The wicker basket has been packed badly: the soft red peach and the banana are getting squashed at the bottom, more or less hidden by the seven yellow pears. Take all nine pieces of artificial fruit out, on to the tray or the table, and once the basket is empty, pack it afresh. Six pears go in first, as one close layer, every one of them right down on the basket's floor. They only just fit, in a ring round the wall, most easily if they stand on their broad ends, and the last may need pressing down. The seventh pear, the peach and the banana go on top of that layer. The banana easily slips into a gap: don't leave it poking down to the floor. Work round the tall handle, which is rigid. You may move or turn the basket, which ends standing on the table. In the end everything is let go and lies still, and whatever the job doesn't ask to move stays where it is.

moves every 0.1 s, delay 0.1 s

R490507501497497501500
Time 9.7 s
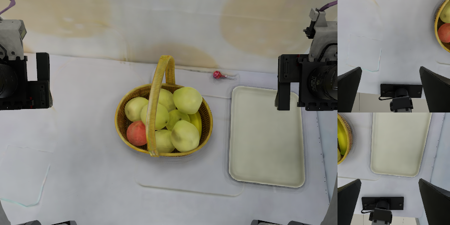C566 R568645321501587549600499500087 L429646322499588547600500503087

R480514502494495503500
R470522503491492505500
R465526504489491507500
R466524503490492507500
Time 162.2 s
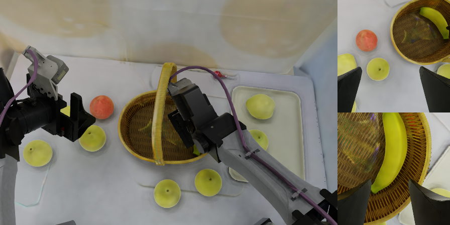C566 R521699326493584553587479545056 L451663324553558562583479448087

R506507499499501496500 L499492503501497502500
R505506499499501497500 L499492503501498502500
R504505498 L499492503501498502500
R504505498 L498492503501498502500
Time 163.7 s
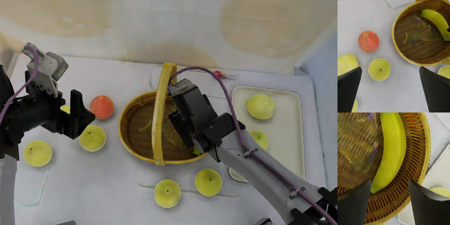C566 R521700326495585553587478544056 L451661325551558563584481450087

R503504499
R503504499
R503503499
R502503500
hold
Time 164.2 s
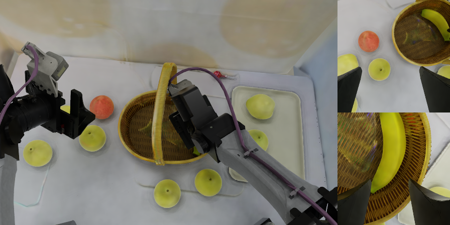C566 R522700326495585553587477544056 L451661325551558563584481450087

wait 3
R499508505499501501500
R498515511497502502500
R498522514495503502500
R497522515495503503500
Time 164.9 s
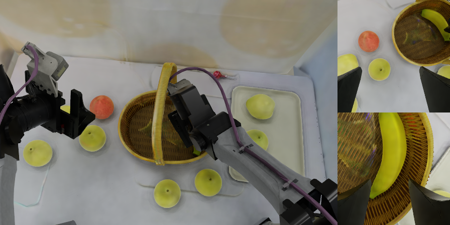C566 R522706329498586550587477543056 L451661325551558563584481450087

R494513513497502504500
R493508513499501505500
R494505514501501505500
R494505514501501504500
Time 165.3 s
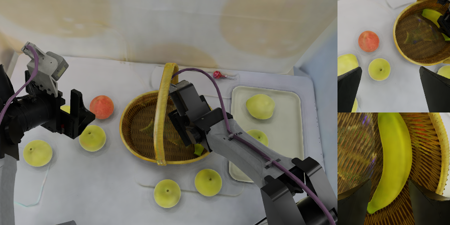C566 R522712332498588548588479542056 L451661325551558563584481450087

R495505511500500504500
R495503509500500503500
R496502508500500503500
R496503508500499503500
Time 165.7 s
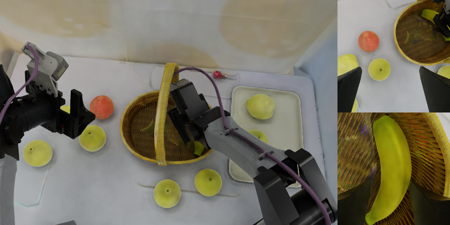C566 R522715333498587548588479542056 L451661325551558563584481450087

R496503509500499503500
R496504508
R496502507
R497502505
